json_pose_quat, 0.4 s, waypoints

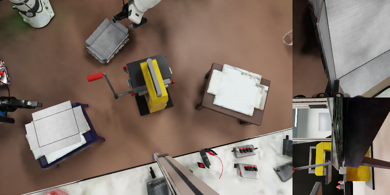R 596 -516 169, 24 97 0, 0 0 -100, 30. L 180 -66 84, -21 -65 -73, 51 -71 49, 3. Camera 872 -43 1078, -20 5 -98, 23 97 0
{"right": {"position": [0.596, -0.516, 0.169], "rotation": [0.703, -0.701, 0.085, -0.084], "gripper": 0.030}, "left": {"position": [0.180, -0.066, 0.084], "rotation": [0.316, 0.904, 0.212, -0.193], "gripper": 0.003}}

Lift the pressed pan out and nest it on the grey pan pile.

{"right": {"position": [0.596, -0.517, 0.169], "rotation": [0.702, -0.702, 0.086, -0.084], "gripper": 0.031}, "left": {"position": [0.184, -0.074, 0.074], "rotation": [0.311, 0.907, 0.212, -0.188], "gripper": 0.000}}
